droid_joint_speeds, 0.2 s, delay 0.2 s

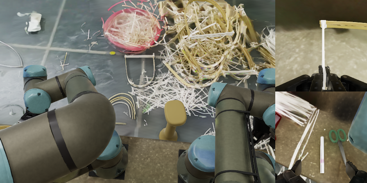R joints -99 -54 -147 -94 75 -28, 66 -385 260, -45 -19 -88, -39 92 0, 88. L joints 121 -104 146 -102 -70 33, 10 440 212, -58 7 -81, 12 99 0, 7. Camera -265 29 1191, 49 5 -87, 10 -99 0

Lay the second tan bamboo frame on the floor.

[0.00, 0.00, 0.00, 0.00, 0.00, 0.00, 0.00, -0.14, 0.61, -0.59, 0.14, -0.41, -0.65, 1.00]
